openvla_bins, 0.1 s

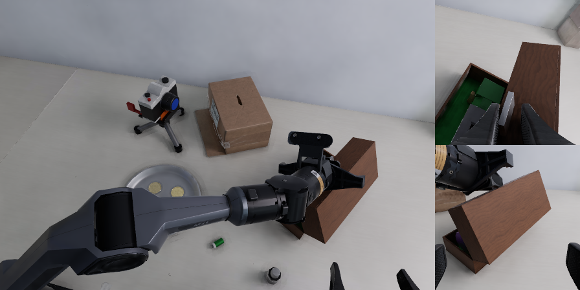R 246 212 472, 10 -62 77, 99 7 -7, 100. L 243 44 633, 60 -19 78, 80 12 -58, 18. Camera 688, 0 -60 -80

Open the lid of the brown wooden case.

128 128 128 128 128 128 255 132 131 125 138 128 139 37
